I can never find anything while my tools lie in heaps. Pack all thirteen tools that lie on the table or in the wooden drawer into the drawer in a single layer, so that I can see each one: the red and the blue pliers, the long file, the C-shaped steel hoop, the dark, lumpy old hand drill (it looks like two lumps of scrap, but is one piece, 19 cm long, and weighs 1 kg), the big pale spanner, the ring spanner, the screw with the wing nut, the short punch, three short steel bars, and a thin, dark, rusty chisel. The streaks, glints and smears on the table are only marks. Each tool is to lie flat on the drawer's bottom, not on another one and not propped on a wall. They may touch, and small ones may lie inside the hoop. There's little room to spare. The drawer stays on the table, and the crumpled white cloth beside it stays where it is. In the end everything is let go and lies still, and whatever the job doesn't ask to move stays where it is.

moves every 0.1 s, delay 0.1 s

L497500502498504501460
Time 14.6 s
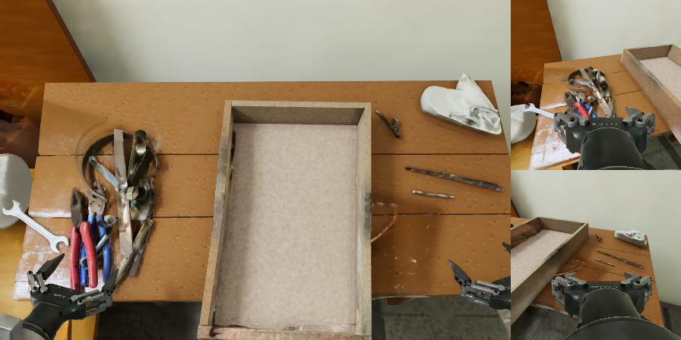C567 R600709304476557579596499530103e599670157 L430710298519560577597500476102e431659152

L493500504497508501460
L482500511493518504460
L475502514489526505460e407464554
L464500520489531509469e401448574
L461505518488534511481
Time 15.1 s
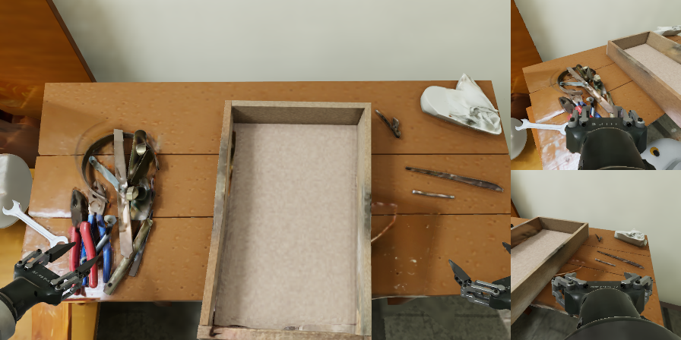C567 R600709304476557579596499530103e599670157 L427709301536568564588499452050e408653163

L458504520489534513494
L457503521490534514500
L459502521492534515500
L459502522494534516500
L460502521497534516500
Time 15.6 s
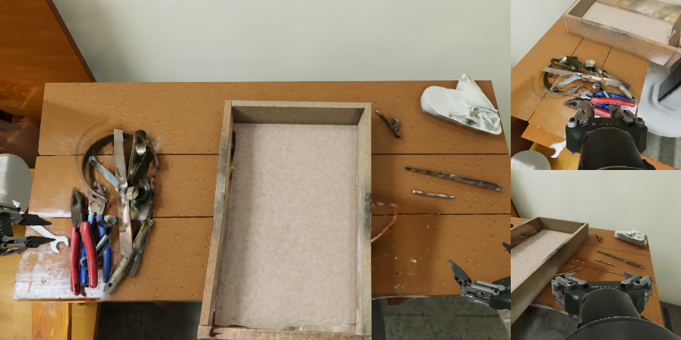C567 R600709304476557579596499530103e599670157 L410710310547586521540501408032e378629206

L461502520498535517500
L462504520500534517500
L464506521502535516500
L467521517503532514500
L471534516504529512500
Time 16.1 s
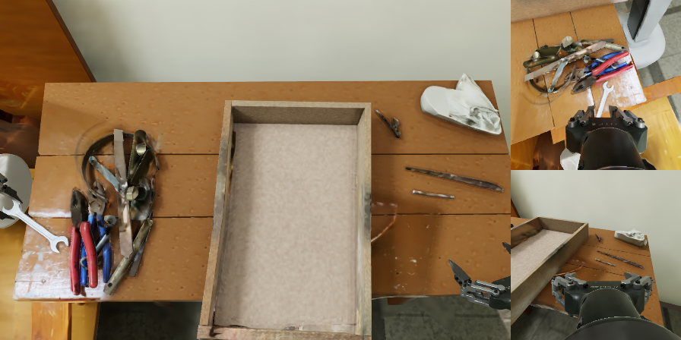C567 R600709304476557579596499530103e599670157 L391713321520598495470502405032e377616237

L479533508503520508500
L487524505502512505500
L494512502501505502500
L499504500
hold
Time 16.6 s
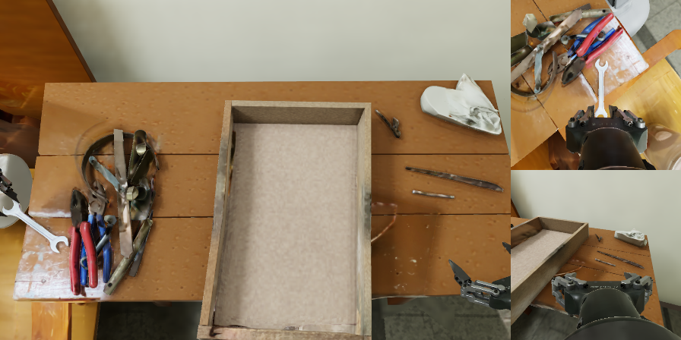C567 R600709304476557579596499530103e599670157 L383724324508600496446501416032e378615244

hold
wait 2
L504500497
L507500495
L513500490
L517500486
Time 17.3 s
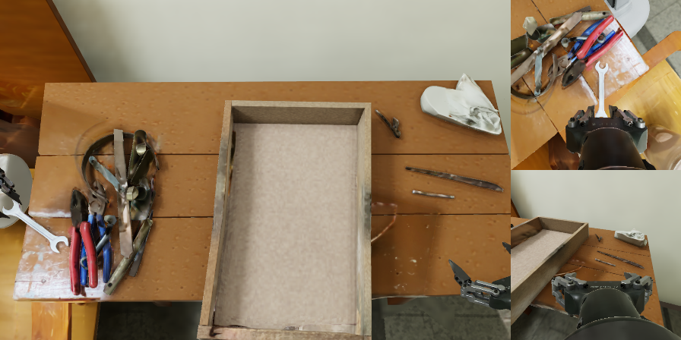C567 R600709304476557579596499530103e599670157 L385724323509600496446501416032e378615244

L516507488
L512514492
L505522495
L501526497
L499520499
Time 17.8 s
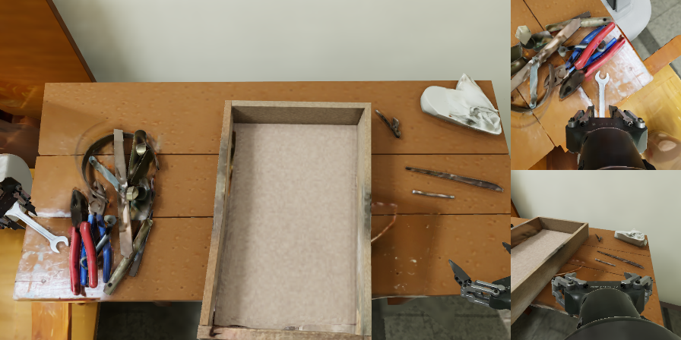C567 R600709304476557579596499530103e599670157 L391731320509600496446502416032e378616242

L497514499
L498509500500501501490
L498507499500501501490
L499502500500500501472
L499500500500500500477
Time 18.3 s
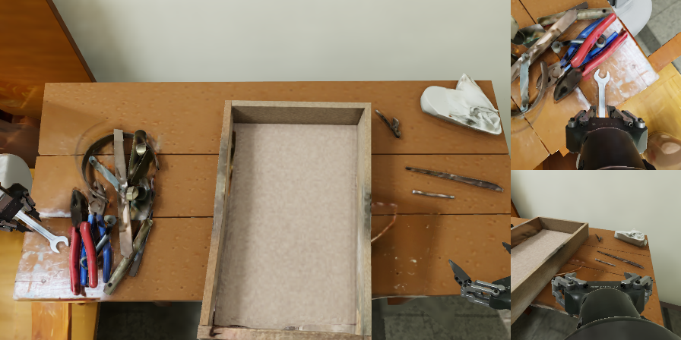C567 R600709304476557579596499530103e599670157 L390736319508600496445501416024e378616245

L500499500500500500487
L500499500500500500489
L500499500500500500489
L500499500500500500489
L500489500
L500479501
L508460505501499500490
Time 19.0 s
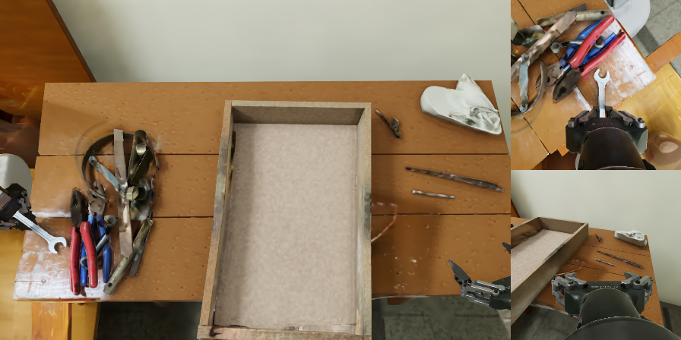C567 R600709304476557579596499530103e599670157 L390734319508600495445500416013e378616244

L517446508501498500490
L538447518503496499490
L552456522503495498490
L563475524502495498490
L566489527503494499490
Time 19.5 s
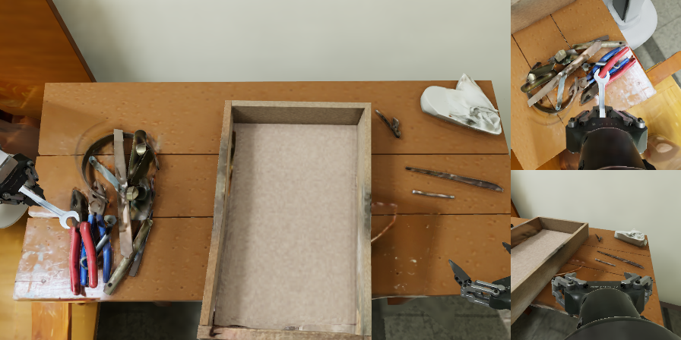C567 R600709304476557579596499530103e599670157 L405712326510600498452503412013e379613244

L568499525503494499490
L568500524502494498490e521482541
L567500524502494499490e525482543
L564500525503493500490
L566501525503493499490
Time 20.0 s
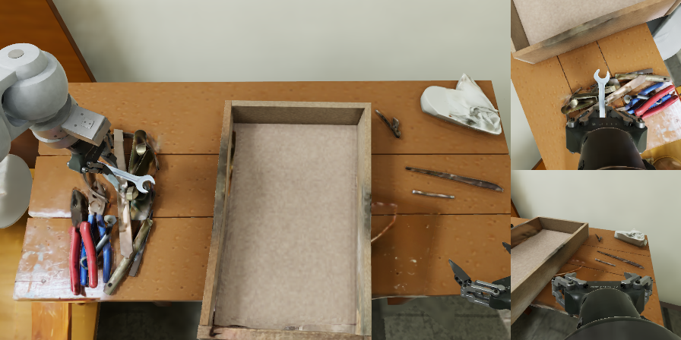C567 R600709304476557579596499530103e599670157 L439710341512599504464508407013e388606265

L567501525503494499490
L566500527503493499490
L565500527503493499490
L565499527503493499490
L565499527503492499490
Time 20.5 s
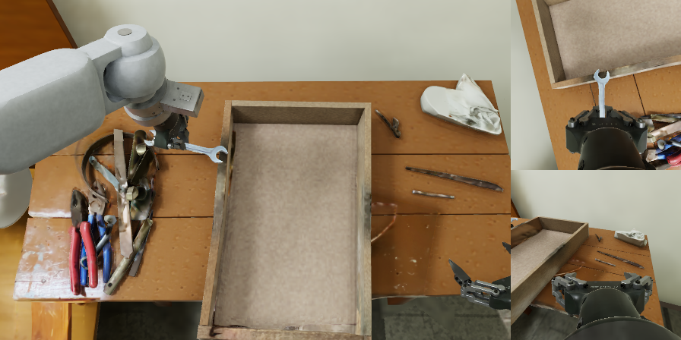C567 R600709304476557579596499530103e599670157 L472711355512599510477513404013e405605286

L566500528503492499490
L566500528503493500490e556500531
L561499527503493500490e556498526
L554499527503493500490
L536500521502494500490
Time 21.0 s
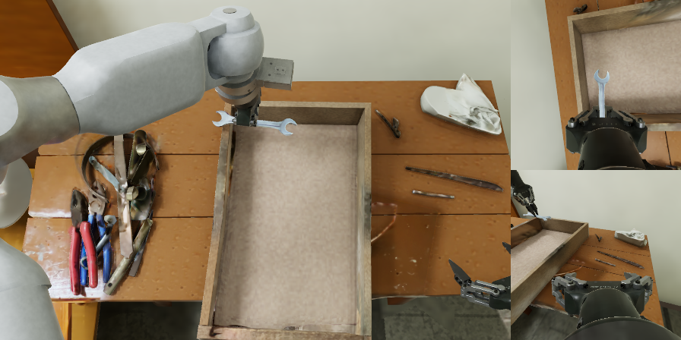C567 R600709304476557579596499530103e599670157 L505711368511598516489518402013e429606302

L524500514502496500490
L509499509e513493502
L504499503e507491500
L498498503
L499499502
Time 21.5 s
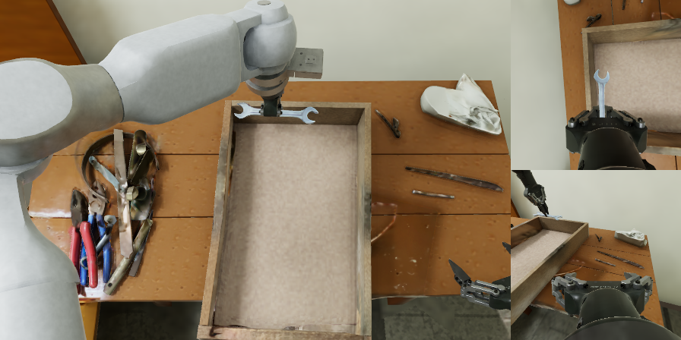C567 R600709304476557579596499530103e599670157 L513711373510598519493519402013e440606306

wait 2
L501500500
L501501500
L501511499
L502521498e507502502
L501536497e511508504
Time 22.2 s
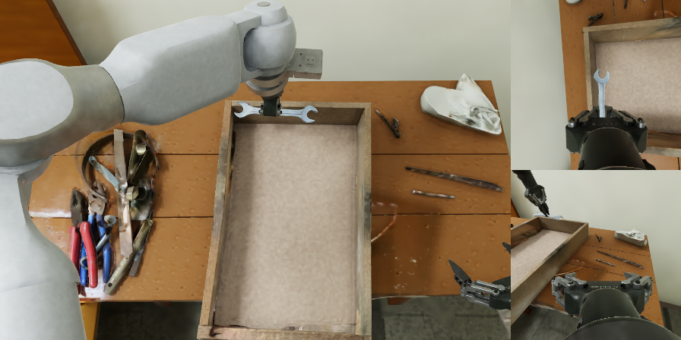C567 R600709304476557579596499530103e599670157 L514713374511598519494520402013e440607306

L499542499
L498543499
L500540498
L500527500e512506502
L499519500e512498502
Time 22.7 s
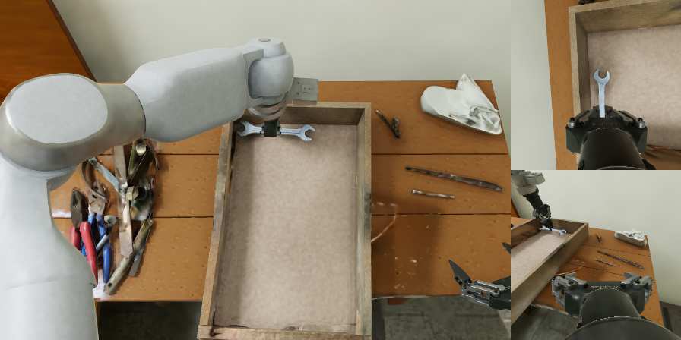C567 R600709304476557579596499530103e599670157 L514732373511598519494519402013e444614308

L498506503501501500514
L499501502500500500507
L499499501500500500505
Le503495500
Le503496500
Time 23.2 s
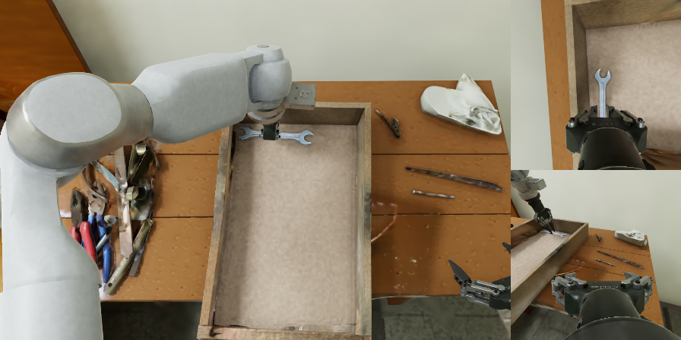C567 R600709304476557579596499530103e599670157 L514735373511598519494520402020e447614308

hold
L500501498
L500502498
L500501498
L499501499
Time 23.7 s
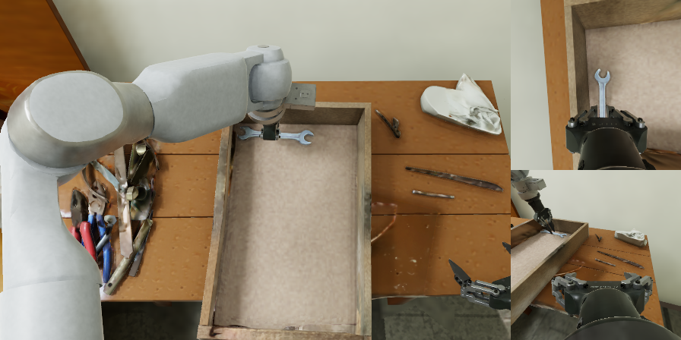C567 R600709304476557579596499530103e599670157 L514735373511598519493520402020e447613308

hold
hold
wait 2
L500491501
L500481501
L493462500
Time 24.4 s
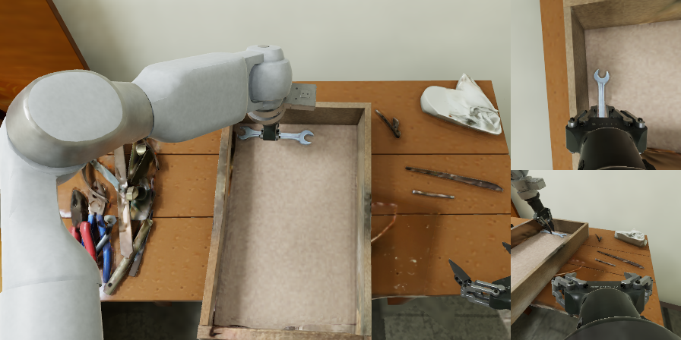C567 R600709304476557579596499530103e599670157 L514733373511598519493520402020e446610308

L487449498500502500500
L470451496500506499509e473455485
L456462492501510499509e464458480
L437482488500511501507
L435495486500512500500
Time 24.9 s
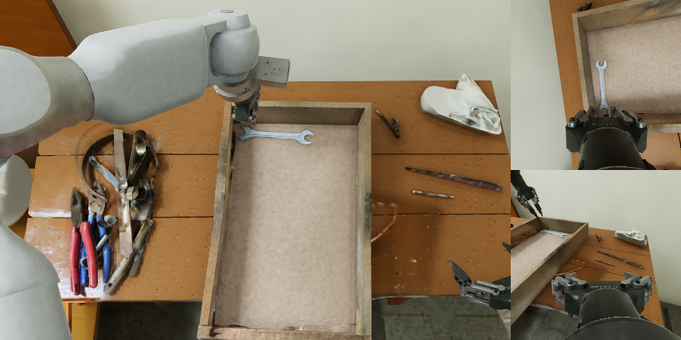C567 R600709304476557579596499530103e599670157 L502713372513597519486521403027e436595302

L433502485500512500500
L433501486500512500500
L435500486500512500500
L434500488500512499500
L433500488499512499500e459507470
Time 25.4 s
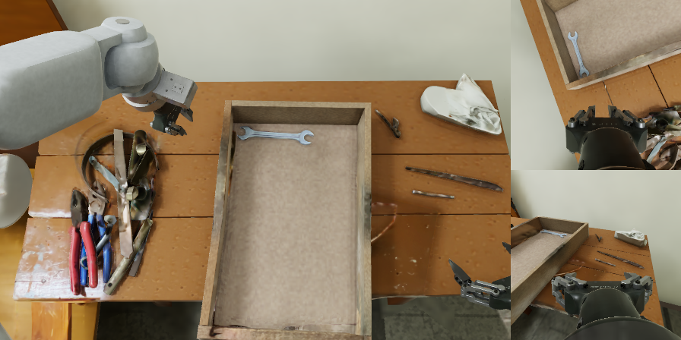C567 R600709304476557579596499530103e599670157 L466712364518597516462522410028e412590287

L432500489500511500500
L432500491501511500500
L433500491500512499500
L436511492500510499500
L439522494501508500500
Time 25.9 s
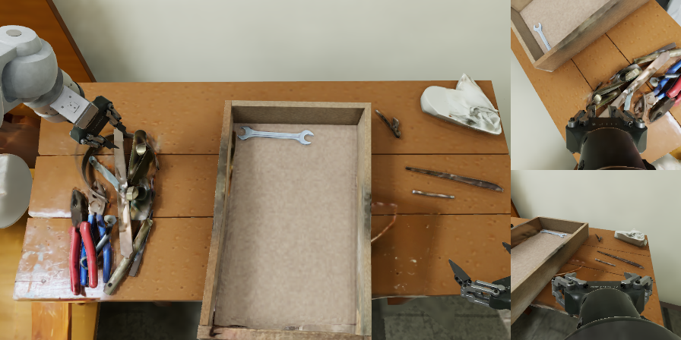C567 R600709304476557579596499530103e599670157 L437712356523597511444522420028e397593274

L458525494500506500500
L472521496500503500500
L488510500
L494504500
hold
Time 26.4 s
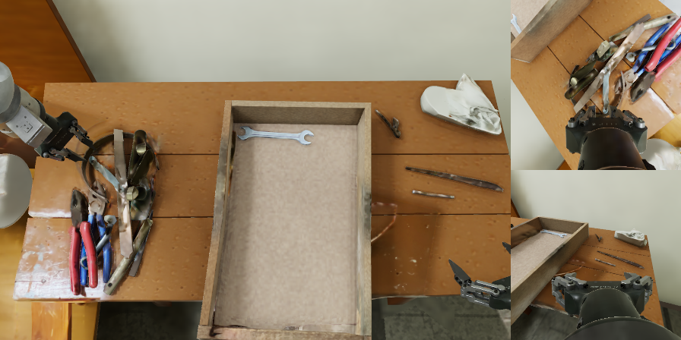C567 R600709304476557579596499530103e599670157 L418722353524597510437523426028e392599270

hold
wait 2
L504500496
L508500492499499500500
L512503487
L513507484499498500500
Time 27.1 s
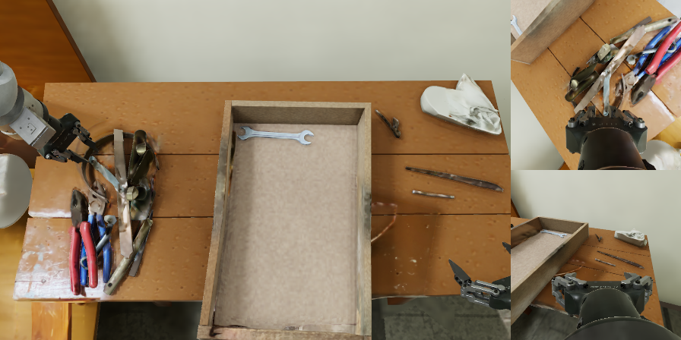C567 R600709304476557579596499530103e599670157 L420722352524597510438523425028e392599270

L509519487
L505529493
L500528496
L498520500
L498510502500499501472
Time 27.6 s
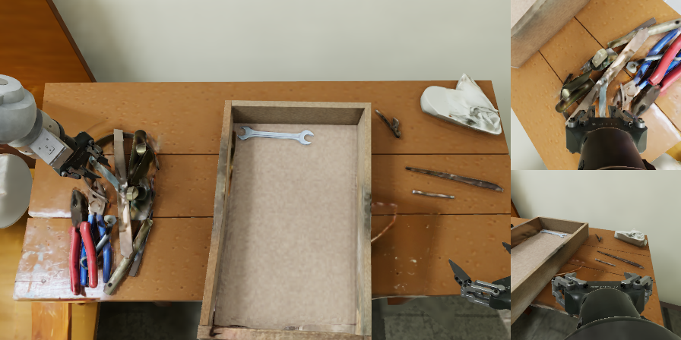C567 R600709304476557579596499530103e599670157 L424732348524597509439523424028e392602271

L499505501500499501472
L500501501500500500482
L500500500500500500486
L500500500500500500486
L500500500500500500486
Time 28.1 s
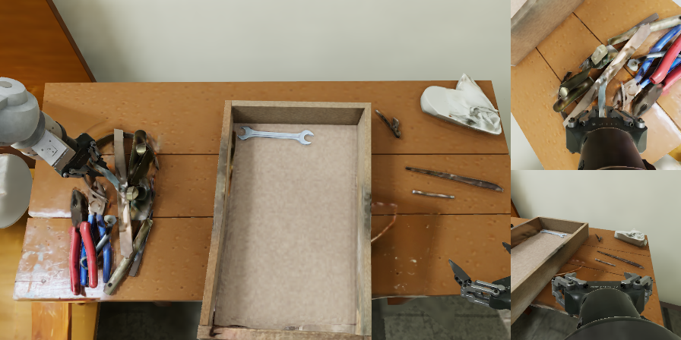C567 R600709304476557579596499530103e599670157 L423733348524597509439522424015e393603272

hold
L501498499
L503495497
L502486498
L500480498
L500462500
L502449498
L513451494501503501490
